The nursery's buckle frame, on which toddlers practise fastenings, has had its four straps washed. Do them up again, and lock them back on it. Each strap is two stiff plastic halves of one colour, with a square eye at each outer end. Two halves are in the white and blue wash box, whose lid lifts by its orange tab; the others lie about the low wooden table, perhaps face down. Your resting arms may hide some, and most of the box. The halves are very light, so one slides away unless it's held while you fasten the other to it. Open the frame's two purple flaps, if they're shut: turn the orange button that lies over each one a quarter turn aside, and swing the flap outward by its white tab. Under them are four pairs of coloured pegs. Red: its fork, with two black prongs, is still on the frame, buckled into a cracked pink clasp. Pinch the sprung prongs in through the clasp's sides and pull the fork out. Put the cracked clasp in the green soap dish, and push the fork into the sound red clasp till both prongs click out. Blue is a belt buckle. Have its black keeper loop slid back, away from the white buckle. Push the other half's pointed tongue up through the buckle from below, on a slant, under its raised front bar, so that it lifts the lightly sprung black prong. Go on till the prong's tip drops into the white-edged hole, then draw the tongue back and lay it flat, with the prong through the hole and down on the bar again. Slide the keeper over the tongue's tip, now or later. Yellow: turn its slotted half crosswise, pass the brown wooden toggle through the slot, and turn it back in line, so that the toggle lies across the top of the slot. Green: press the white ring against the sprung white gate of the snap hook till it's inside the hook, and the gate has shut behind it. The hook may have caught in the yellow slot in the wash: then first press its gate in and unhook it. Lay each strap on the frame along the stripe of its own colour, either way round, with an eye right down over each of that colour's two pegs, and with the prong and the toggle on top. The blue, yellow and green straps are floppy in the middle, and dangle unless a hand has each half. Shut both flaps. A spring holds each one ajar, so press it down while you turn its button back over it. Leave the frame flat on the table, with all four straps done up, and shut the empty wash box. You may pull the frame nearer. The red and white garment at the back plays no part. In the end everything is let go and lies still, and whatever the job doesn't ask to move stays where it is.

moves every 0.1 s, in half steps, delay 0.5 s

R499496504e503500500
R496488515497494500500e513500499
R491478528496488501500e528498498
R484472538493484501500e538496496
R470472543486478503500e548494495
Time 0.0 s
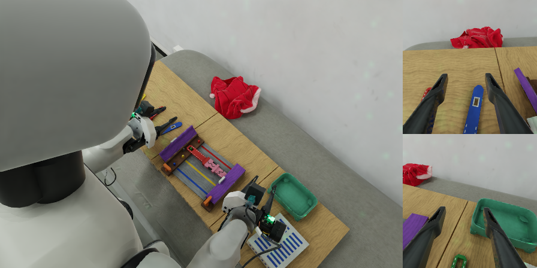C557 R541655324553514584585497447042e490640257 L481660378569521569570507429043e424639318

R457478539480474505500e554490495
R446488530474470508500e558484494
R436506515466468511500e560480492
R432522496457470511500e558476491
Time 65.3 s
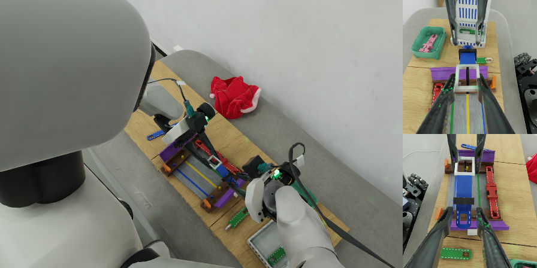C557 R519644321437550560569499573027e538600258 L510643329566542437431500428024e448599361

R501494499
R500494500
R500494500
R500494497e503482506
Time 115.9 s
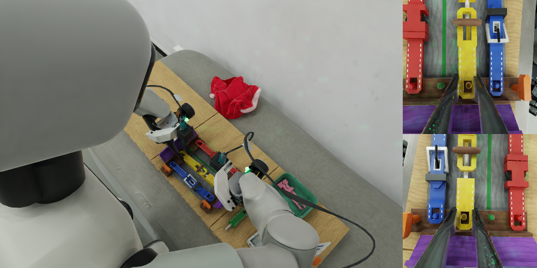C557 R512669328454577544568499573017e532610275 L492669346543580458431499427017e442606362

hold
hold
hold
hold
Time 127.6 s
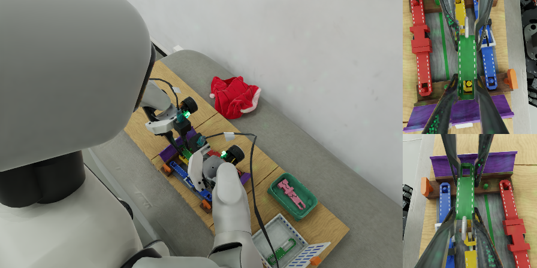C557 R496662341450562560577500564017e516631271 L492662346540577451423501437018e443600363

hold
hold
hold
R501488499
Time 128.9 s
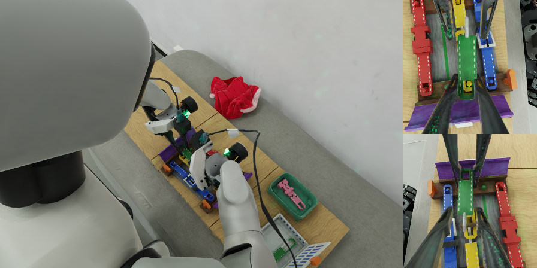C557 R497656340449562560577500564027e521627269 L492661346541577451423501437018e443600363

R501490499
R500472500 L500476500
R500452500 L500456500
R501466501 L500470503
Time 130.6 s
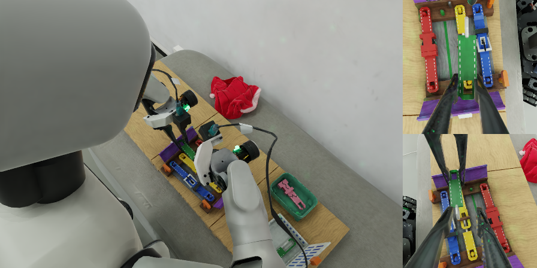C557 R503645338461560570588502548027e523626264 L492655346540578451423501437018e442594365

R581534402481572510500e450512440
R574532389480570505500e451504441
R564528382479568504500e454498444
R553524382480562503500e457494450
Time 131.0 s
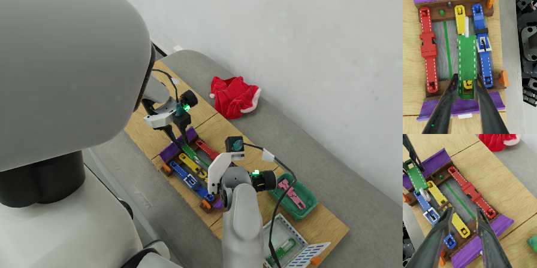C557 R518649331490562578599509505027e516632254 L492655346540577451423501437018e442594364

R540516389480554500500e461490457
R527510404483544500500e469490466
R518504430487530498500e478492474
R509502458492518500500e486494486
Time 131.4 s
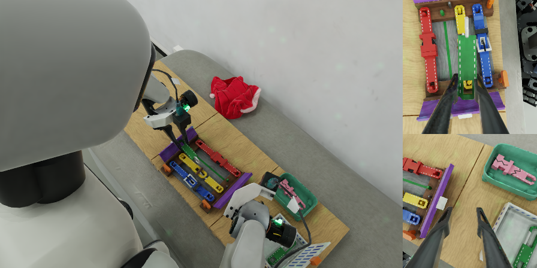C557 R537656307530573561584510447027e505633241 L492655346540577451423501437018e442594364

R503500483497508500500e494498494
R500500494
hold
hold
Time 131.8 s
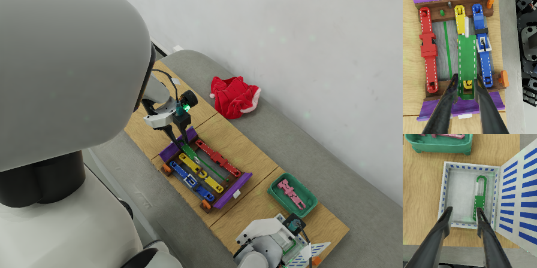C557 R544658287547579539563501422027e499632234 L492655346540577451423501437018e442594364

hold
R501510501
R504524501
R503520503
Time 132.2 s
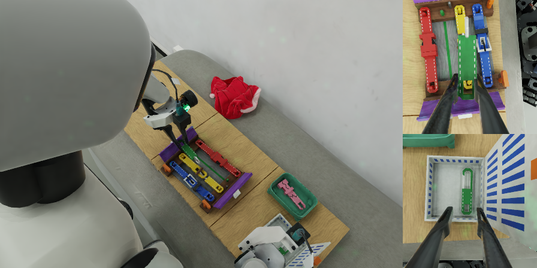C557 R544658285548580536561500421027e498631233 L492655346540577451423501437018e442594364

R503520503
R504524504
R503520503
R503520503
R504526504
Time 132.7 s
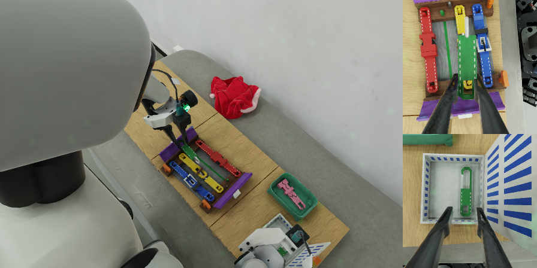C557 R545661285549580536560500420027e497632233 L492655346540577451423501437018e442594364

R503520503
R503518503
R504524504
R503520503
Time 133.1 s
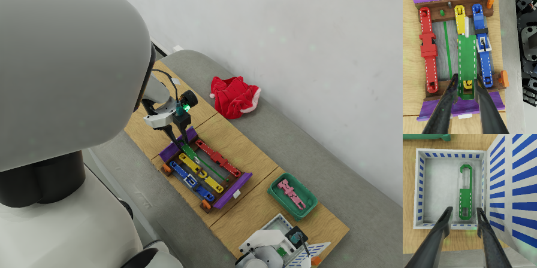C557 R545666286549580536560500420027e497633235 L492655346540577451423501437018e442594364

R500514503
R500512503
R500512503
R501512501
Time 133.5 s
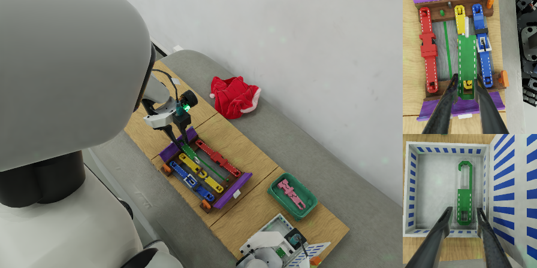C557 R546671286549580536560500420027e497634236 L492655346540577451423501437018e442594364

R500508500500498500473
R499502501500498500473
R499502501501500501484
R500502500500500500484
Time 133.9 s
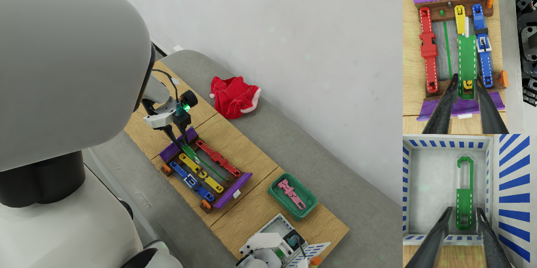C557 R546674287549580536560500420027e497634237 L492655346540577451423501437018e442594364

R500500500500500500484
R500478500
R500456500
R487442515501488499490
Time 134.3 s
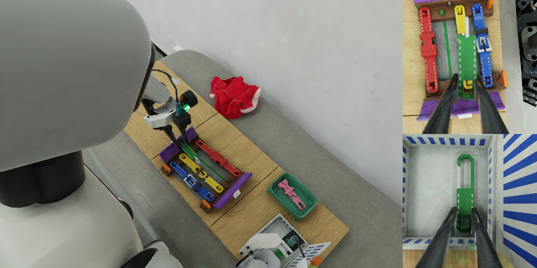C557 R546675287548579537561500421017e497634238 L492655346540577451423501437018e442594364

R471438533500476500490
R465436542500472500490
R470434543501472499490
R483462525501484499490
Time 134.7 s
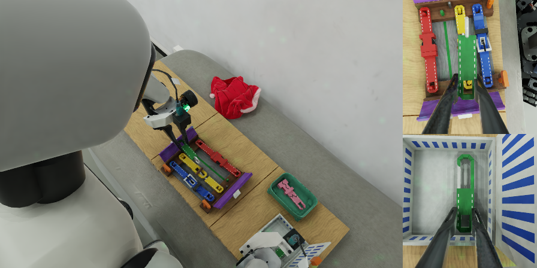C557 R546670287548580537561500421017e498634237 L492655346540577451423501437018e442594364

R497488508
hold
hold
hold
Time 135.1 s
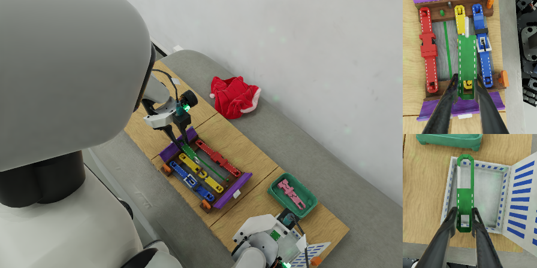C557 R539657295540580545575500434017e500633236 L492655346540577451423501437018e442594364

R497500508501494499490e504500504
R488502534503480500490e513504513
R474506562504462504490e525506529
R460504583506444503490e535506542
R450502593507432502490e542502552
R442500595506426500490e547496557
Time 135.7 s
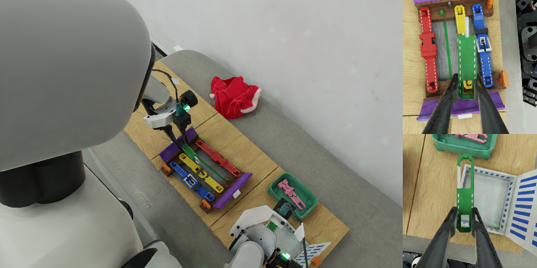C557 R539656296539579547576500436017e503633237 L492655346540577451423501437018e442594364

R438498585504422499490e550488560
R439496570503422497490e549482559
R450498552500428494490e544476554
R460498536497438494490e539474549
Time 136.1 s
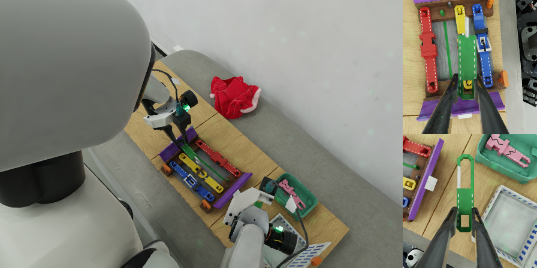C557 R532657310519578559593504465017e508633243 L492655346540577451423501437018e442594364

R473498521497450494490e530474540
R484498512499462496490e522478529
R494500506497478497490e514486517
R499498501499494499490e507494507
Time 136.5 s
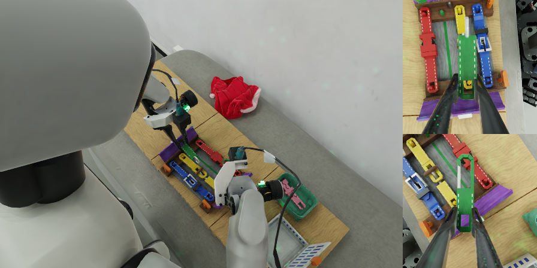C557 R518657326483577561597504522017e517631255 L492655346540577451423501437018e442594364

hold
hold
hold
hold
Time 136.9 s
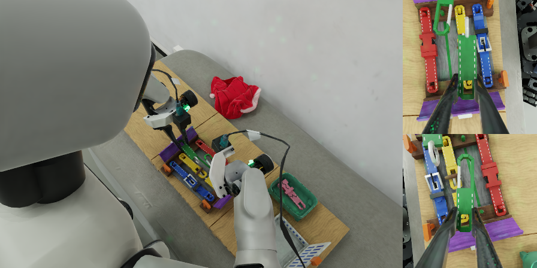C557 R513657330466579551584501553017e523626263 L492655346540577451423501437018e442594364

L500504497499496499490e496506501
L503510489500482497490e480518503
L500512486500466497490e465530504
L493510487499456501490e456534504
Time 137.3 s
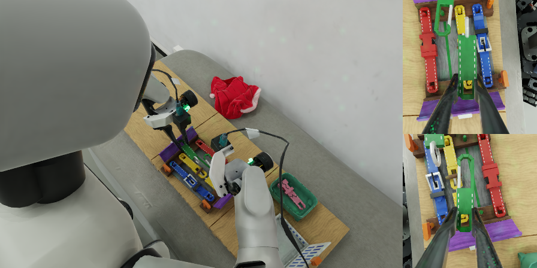C557 R513657331466579550584501555017e524626263 L492655346540577451423501437018e441595365

L489508494499458504490e459530501
L489504497499472504490e472518500
L494502500497488503490e487508498
L499500501
hold
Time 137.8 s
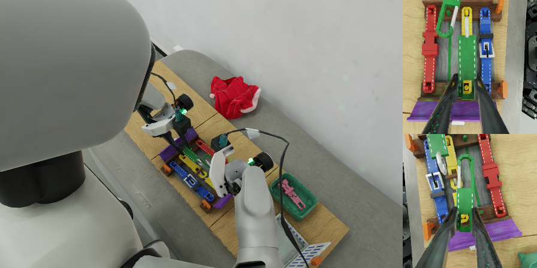C557 R512657331466579550584501555017e524626263 L493657344551577462439502421018e437599365

hold
hold
R501500501 L504500507
R501500501500498500490 L510502510
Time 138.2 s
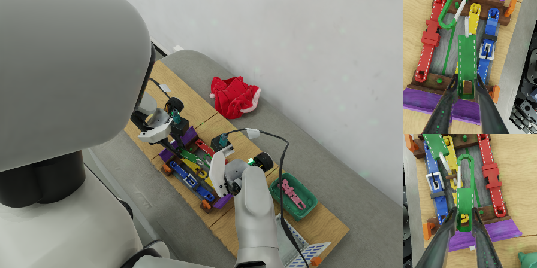C557 R512657331466579550584501555017e524625263 L491658343554578468449500414018e433602365

L513500507
L513498504
Re513486502 L513498504
Re516484502 L511498506
R504502499499496499490 L506498509503502500490
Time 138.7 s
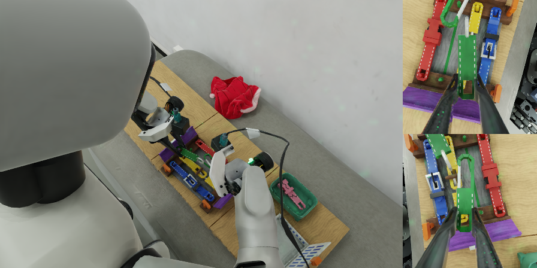C557 R513657331466579550584501555017e524625263 L492658344554578468449500414018e433602365

L501498510503504500490
R501500501500496500490 L498500510
L497500511500504500490
R504500504500486500490 L501500513500514500490
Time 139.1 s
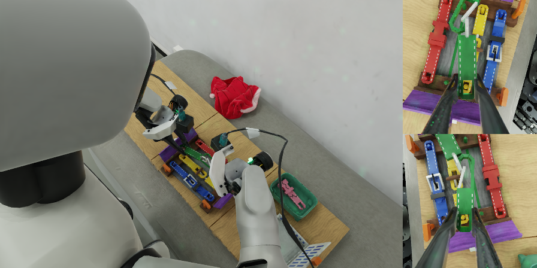C557 R512657331465579550583501555017e525624264 L494658345554578468449500414018e435602365

R508500506500476500490e521472522 L507500513500522500490
R511498509500476500490e522466526 L511500511500524500490
R515500507499476499490 L510500513501524499490
R510510507500486500490 L508508509501514499490
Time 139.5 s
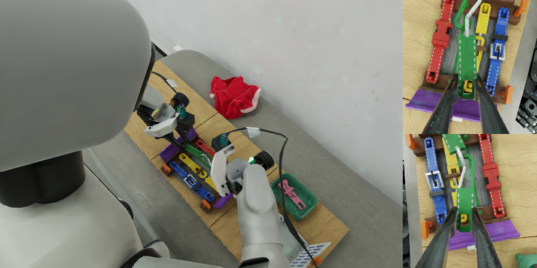C557 R513657331465580549582501557017e526623265 L494658347552578466446500416018e436602365

R510516504 L504518504
R507518502 L501520501
R507516502 L501518501
R506516500 L501516501e517500495
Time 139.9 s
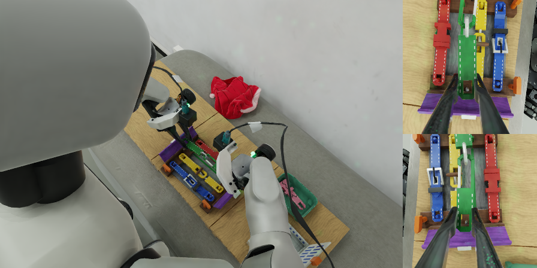C557 R514657332457579543572502570017e528619268 L495658350547578459434500425018e438602364

R506514500 L501516501e517498495
R506510500e508482511 L503510503
R507508502e511478511 L501508501
R513510499 L501510501
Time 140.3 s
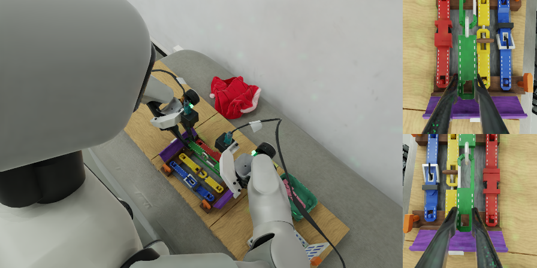C557 R515660333455579541569502572017e529617272 L496661351546578458432500427018e441603363

R508510500 L500510500
R506508500 L500510500
R506508497 L500510500
R507508499e507482510 L501508499e516496496
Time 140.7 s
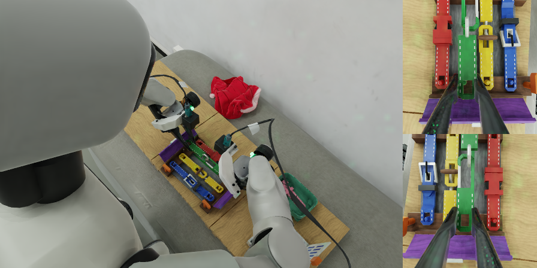C557 R515663334454579541569502573017e529616273 L497664351546578457432500427018e443604362

R507508499e507478513 L501508499e516494496
R511504500 L503504503
R508506500 L501506501
R508506500 L500506500
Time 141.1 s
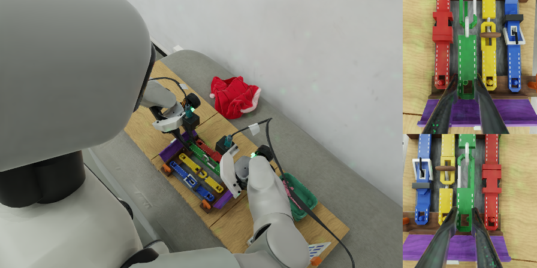C557 R515664334455579541569501572017e529615275 L497666352546578458432500427018e445605361

R507506499 L500506500
R506508497e504484510 L500506500
R507508496e505482511 L500508500
R513504499 L500508500
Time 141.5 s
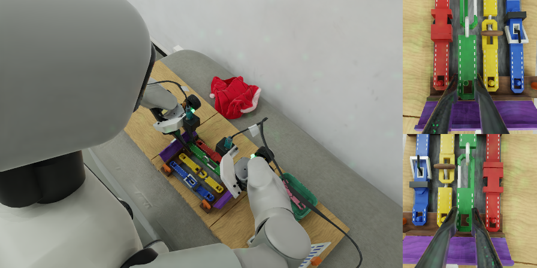C557 R515666334455579541569502573017e530613276 L497667352546578458432500427018e446605361

R511504500 L501508499
R508504500 L501506499e514496495
R509502497 Le511494497
R509502497
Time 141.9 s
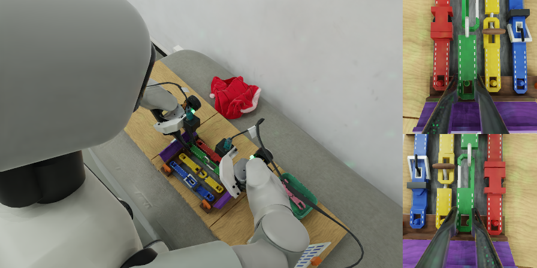C557 R515667334454579541569502573017e529613278 L497668352546578458432500427018e447606360

R509502497
R509500497
R509500497
R507498499
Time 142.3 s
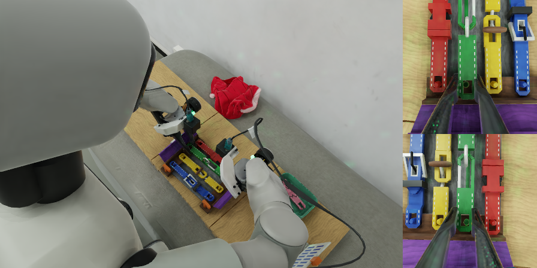C557 R515668335455579541569502573017e529612279 L497669352545578457432500427018e448606359

R504500499
hold
hold
hold
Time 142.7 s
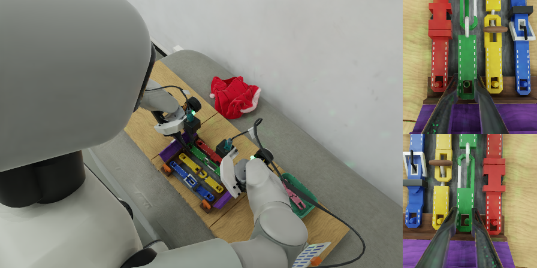C557 R516668334455579541569502573017e529612279 L497669352546578457432500427018e449606359

hold
R500506500 L503506500
R500512500500498497490 L504512499499502501490
R497518500 L501518496
R497520500 L499520499
R496514499499500501514 L496514499500500500514
R496506499499500501505e498494507 L497504497
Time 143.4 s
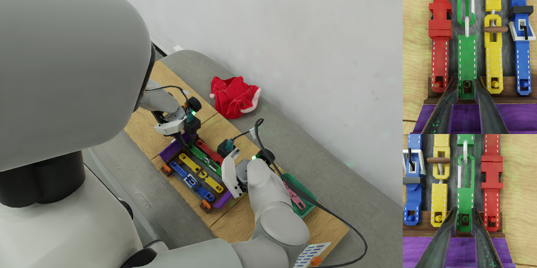C557 R517668334455579541569501572017e529612279 L498669352546578458432501427018e449606359

Re501492507
L497500500499500501492
L497500500499500501491
L499500501500500500495
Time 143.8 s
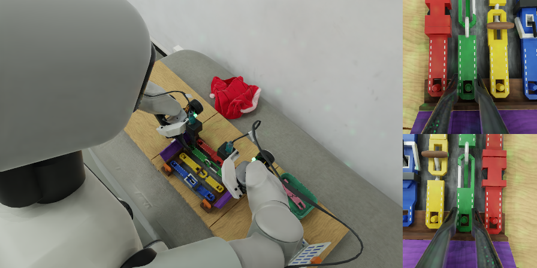C557 R517671335456580541569500573017e528613280 L498672352545578457431500428019e450609357

hold
hold
hold
R501488499 L499488501
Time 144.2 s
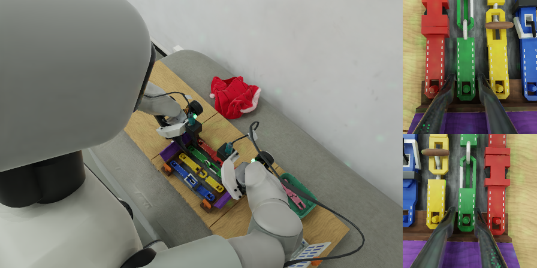C557 R517672334456580541569501573022e528613281 L498673352545578457431500428025e450609357

R504476496 L496476504
R510462496 L496464507
R509454497 L496456507
R510446496501500499506 L494448508500498500506
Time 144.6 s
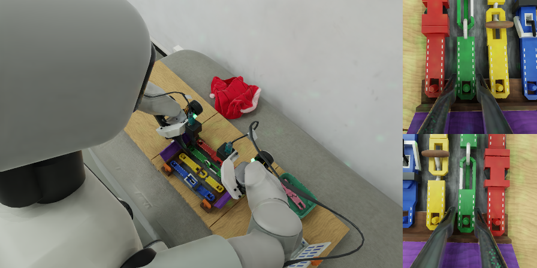C557 R516672334456580541569501573022e528612281 L498673352545578457431500428022e450609357

R511440495501500499506 L494444508500498500506
R509464497e514466495 L498466507
R503488500e504482504 L500490503
hold
